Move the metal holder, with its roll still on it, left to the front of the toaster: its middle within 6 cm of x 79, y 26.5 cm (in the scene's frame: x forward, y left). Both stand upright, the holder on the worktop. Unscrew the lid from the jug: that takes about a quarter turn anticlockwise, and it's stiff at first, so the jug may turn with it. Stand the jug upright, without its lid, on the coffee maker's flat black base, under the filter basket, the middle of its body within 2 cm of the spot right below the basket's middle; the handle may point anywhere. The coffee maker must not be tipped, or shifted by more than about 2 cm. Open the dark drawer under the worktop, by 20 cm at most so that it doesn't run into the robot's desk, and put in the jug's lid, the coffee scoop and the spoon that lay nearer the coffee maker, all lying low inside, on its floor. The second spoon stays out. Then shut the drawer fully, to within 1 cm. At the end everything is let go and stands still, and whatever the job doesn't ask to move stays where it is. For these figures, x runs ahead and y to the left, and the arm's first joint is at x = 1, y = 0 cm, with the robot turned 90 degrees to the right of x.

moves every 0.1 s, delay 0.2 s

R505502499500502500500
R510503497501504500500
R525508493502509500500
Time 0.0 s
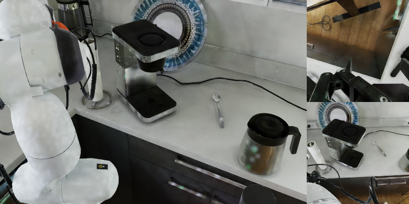C539 R412675478509598480403514522086e440583379

R539511490504514500500
R559516484506520500492
R572519478507525500492
R580521473508529500489
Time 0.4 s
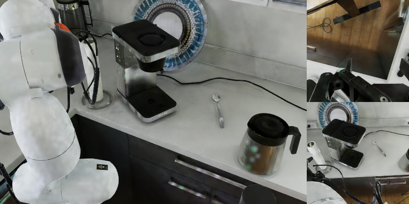C539 R419678478508598480405514530085e441582377

R583523470509531499495
R583523469509531499492
R583524469509531498500
R584524470509531498492
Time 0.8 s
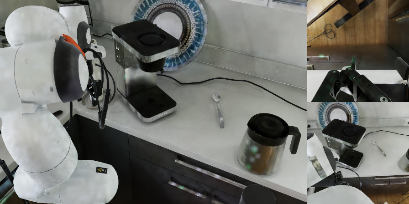C539 R442685473503599484417512555072e443582369

R584524471509531498495
R584524472509531498492
R583524473508531498495
R583525473508531498492
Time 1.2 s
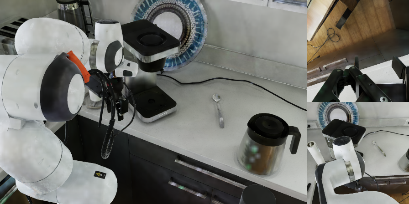C539 R468693465499600491439507579063e443583362

R583525474507531497495
R583526475507531498492
R584528477506530498495
R586529478506530498492
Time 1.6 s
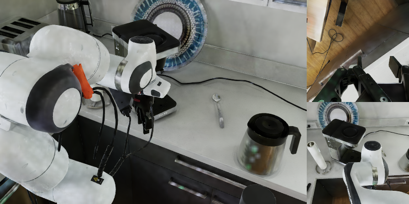C539 R494700457499600500467500594053e444583361

R587531479505531499495
R587531479505531499492
R589530482505532500495
R590530483505531500492
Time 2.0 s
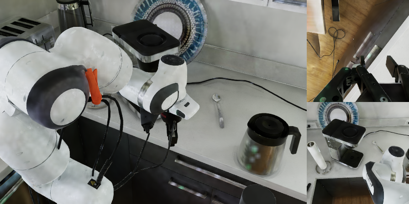C539 R521709448502600509500491600043e450583369

R591531484506531500495
R586534483509526498494
R580538482512522496500
R564537484514515494500
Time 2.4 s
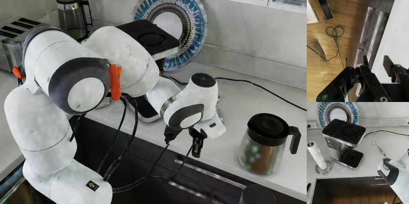C539 R542715443505599515528484595034e458584380

R546533486512509493500
R535529489512505492500
R528524492512503492500
R524523492514501492500
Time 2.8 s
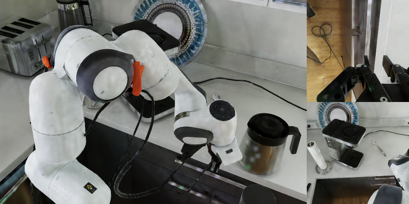C539 R558726437513595528543469585032e469588391

R523521492514500491500
R523526490517500489500
R522522494516499490500
R523524493518499489500
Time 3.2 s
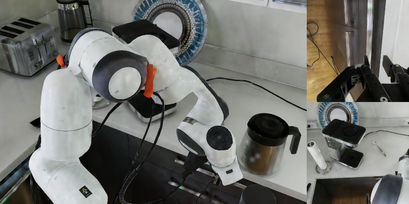C539 R562733434520589541543454578032e475591395

R524525492519499488500
R522522493516499489500
R520518492512500491500
R516511496506500494500
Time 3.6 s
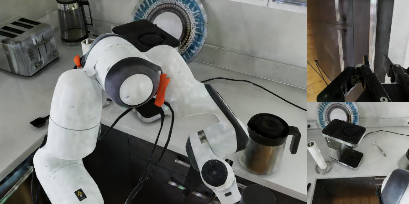C539 R565740432528578557538437568032e483595395

R513504500503500496500
R511500503502500497500
R510498503501500497500
R508498502
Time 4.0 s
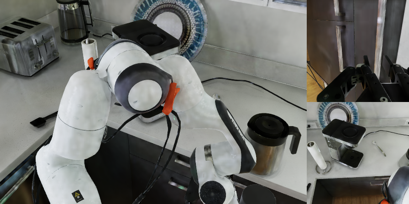C539 R568744430531572562535431563032e488598395

R507499501
R506500501
R504501500
R502502500
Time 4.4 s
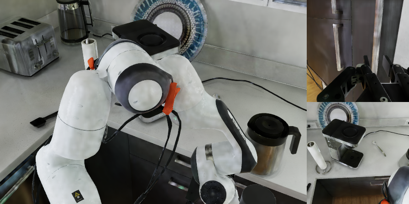C539 R569743431532571562534430563032e488598395

R501501499
hold
hold
hold
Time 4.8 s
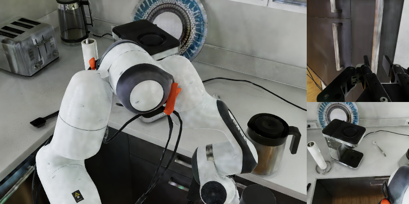C539 R570744431533571562533430563032e489598396

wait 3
R500501502
R501502504
R504507509
R507512514
R509517518
R509520521
R507518518
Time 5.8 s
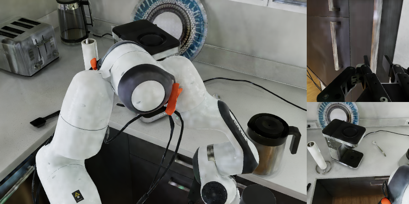C539 R571744432534570563533429562032e490599397

R505515514
R503510509499500501468
R502507505500500500468
R501504504500500500471
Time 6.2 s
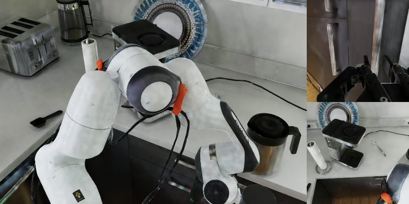C539 R573748437533570563533429562030e493603400

R500503503500500500480
R499503501499500501485
R499503501499500501485
R499503501499500501485
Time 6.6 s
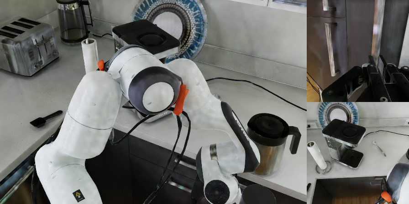C539 R574748437533570563533428562015e493604400

R499503501
R499503501
R499503501
R499503501
R499503501
R499503501
R499503501
R499503501
R496503497
R494503493
R488503480
R481503468
R472503452
R464503437
R458503425
R454503418497501501490
R454503417497501501490
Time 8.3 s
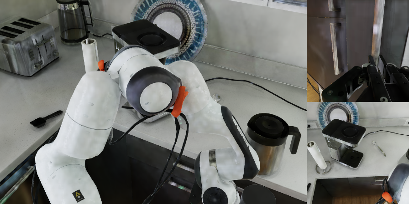C539 R571748432533569565532427561015e493602398

R455503419497501501490
R459503426497501501490
R463502433497501501490
R469502444497501501490
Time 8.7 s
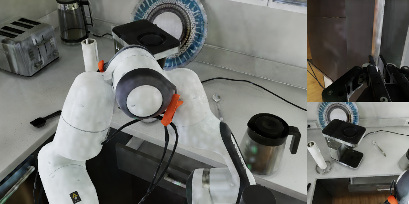C539 R561749413533568565532427561015e491599391

R474502453497501501490
R480502465497501501490
R484502474497501501490
R489502481
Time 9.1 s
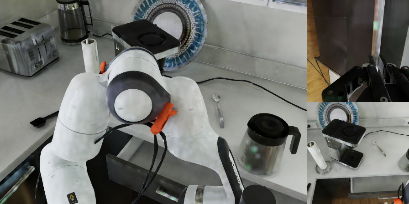C539 R554749400533569564532428561015e490597385

R491502486
R492502488
R492502488
R492502488
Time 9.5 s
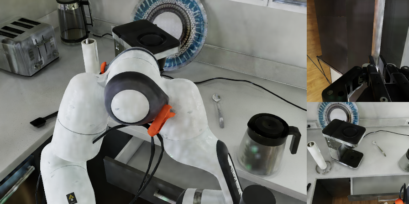C539 R553749397533569564532428561015e490596384

R492502488
R492502488
R492502488
R492502488
R492502488
R492502488
R492502488
R492502488
R492502488
R493502489
R492500489498500501514
R492498489498500501509
R490486485498500501520
R489472485499500501512
R490453491499499500508
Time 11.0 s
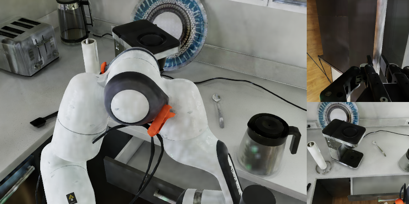C539 R553749396533570563532429562024e489596384

R492435501501499499500
R495429524499492497500
R495429542497485495500
R493442561492474493500
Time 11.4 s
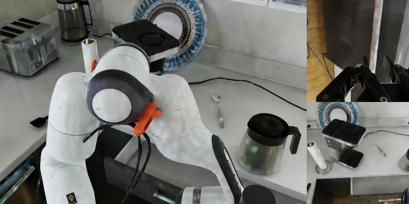C539 R552741391531573561531432566034e482591380

R490456573488467492500
R489469578485461491500
R490476578483459491500
R495479576482458490500
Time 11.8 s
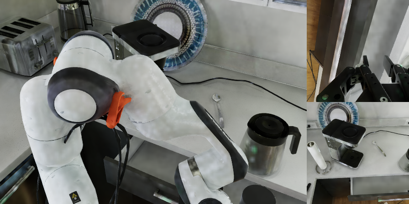C539 R552724409518577561502438578034e466585377

R498480574482459489500
R500480574482459489500
R502481573482459489500
R507485571482458489500
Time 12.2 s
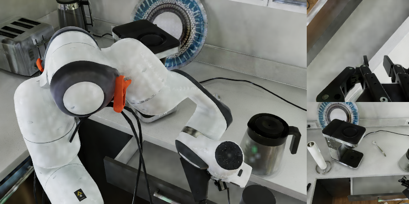C539 R550719429503586552465453581034e463584380

R512489571482458490500
R518494570481458491500
R523496569481458491500
R528498569480458491500
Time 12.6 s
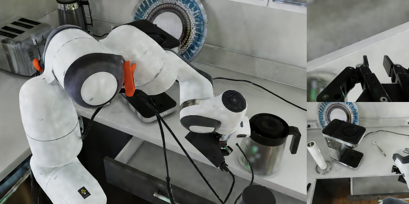C539 R551713449496594534427474563034e465586386

R530498570480458492500
R532501571482462493500
R534503571484466493500
R536509571488475495500
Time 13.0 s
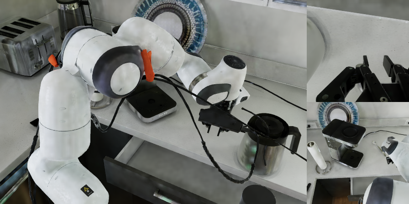C539 R557711469496599514405492529034e473591399

R537514570491482497500
R536517566494489499500
R535518562496494500500
R528514549498497501500
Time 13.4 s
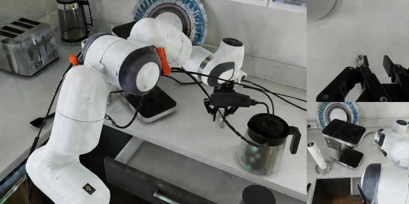C539 R566714490500600502400500504034e482604414

R522510538
R513503525
R506497516
R502493511
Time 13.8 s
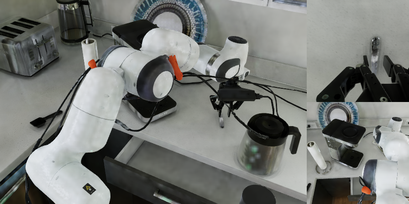C539 R574720501501600500400501501034e489615422

R500492507
R498492506
R497493505
R497495505
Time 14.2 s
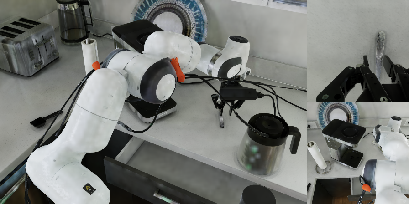C539 R575720502501600500400501501034e490618424

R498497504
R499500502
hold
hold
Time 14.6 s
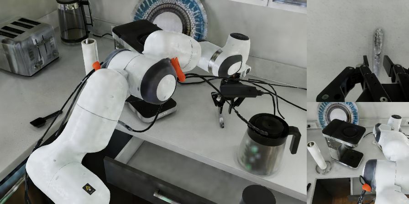C539 R574718504500600500400500501034e490618424

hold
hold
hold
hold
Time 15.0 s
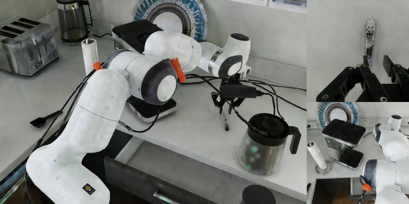C539 R574719504499600500400499502034e490618424

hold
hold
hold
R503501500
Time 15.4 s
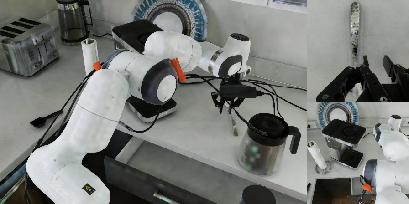C539 R574719504499600500400499502034e490618424

R507504501
R516510503
R525516504
R528523506
R528527507
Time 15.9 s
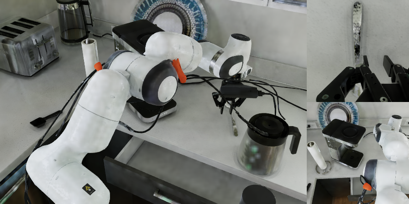C539 R576719504500600500400500502034e492620424

R521527508
R513524509500499500500
R507516509
R504509508
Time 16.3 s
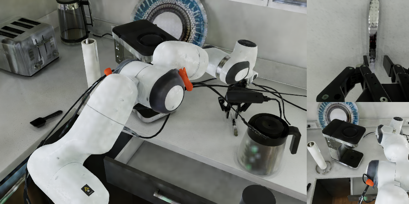C539 R583726504500600500400500504034e496628426

R502505506
R501505503
R500505502500499500466
R500506502500499500466
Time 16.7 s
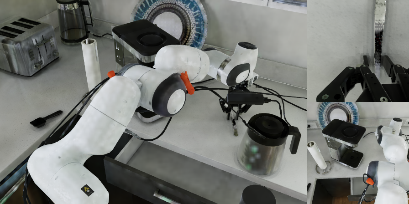C539 R584728506500600500400500504034e497631427

R500506501500499500469
R500507501500499500478
R501507500500499500487
R501507500499499500489
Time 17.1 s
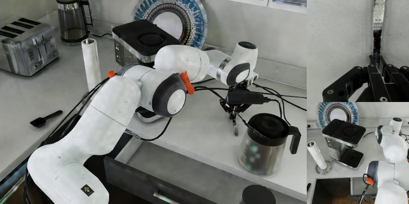C539 R584728506500600500400500503012e497632427

R500506500499499500489
R500506500499499500489
R500507499
R500506499
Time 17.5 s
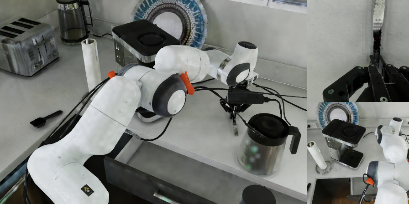C539 R584728507500600500400500503011e497632428

R500506499
R500506499
R500506498
R499506498
R499506498
R499500498
R499494498
R494483493499497500490
R489471487499496500490
R475466473499492500490
R461461458499489500490
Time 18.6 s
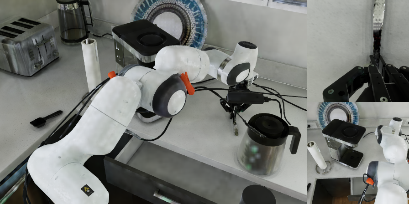C539 R584728507500600500400500503011e497631427

R445465443500485500490
R433471434500483500490
R426478425500480500490
R424482420500478500490
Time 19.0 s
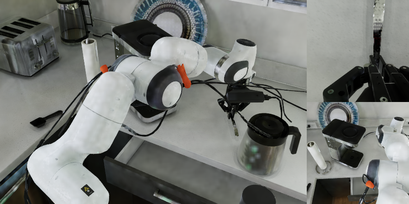C539 R577722498499600500400499491011e492618421

R430485414501475499490
R437487410501472499490
R445488406502469499490
R451489405502467498490
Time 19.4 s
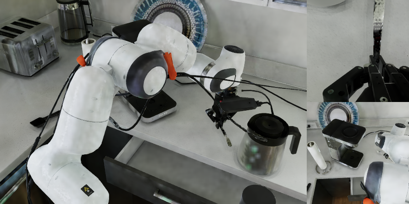C539 R563721481498600498404498472011e483602411

R455490406502466498490
R456491408502465498490
R459500419502468498490
R463508429503472498490
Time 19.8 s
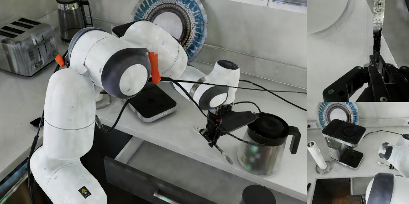C539 R554721456498600498418497443011e474592398

R470527449503480497490
R476543465502486497490
R481558480502492498490
R487568489501495499490
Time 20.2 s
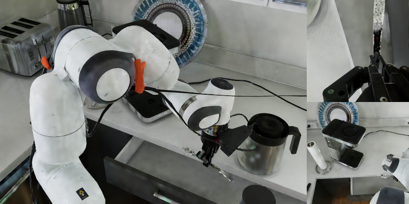C539 R547726437499600498434498425011e469588391

R492573495501497499490
R495574498
R496566499
R499557499
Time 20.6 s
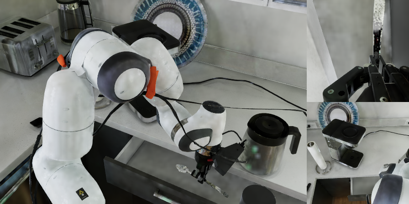C539 R543745433500600499438499421011e477593397

R502543500
R504532500
R504519501
R503510501
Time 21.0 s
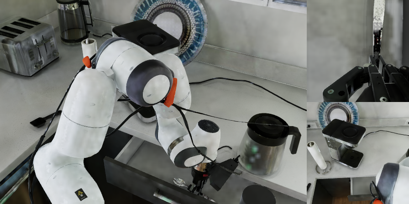C539 R542763433499600498439498421011e488602405

R502502501
R501497500
R500495499502500499514
R499496499502500499513
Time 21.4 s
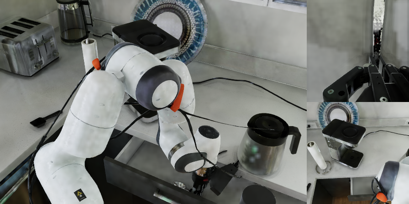C539 R543768433499600498439498421011e492606407

R499496499502500499513
R499496499502499499505
R499496498
R498496497
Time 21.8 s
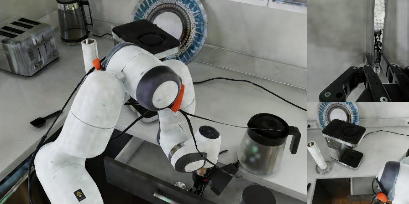C539 R543768434499600499438499421024e493606407

R497497497
R496497498
R496496499
R497496500
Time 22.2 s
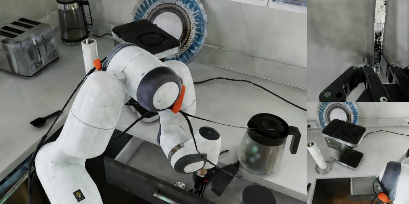C539 R544768433500600500439500421024e493606406

R499495500
R500496500
R500497500
hold
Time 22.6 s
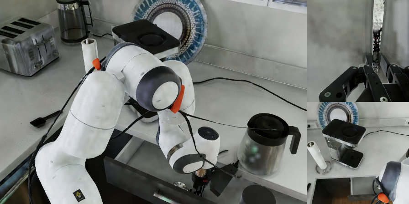C539 R543768433500600500439500421024e493606406

hold
hold
hold
R500495500
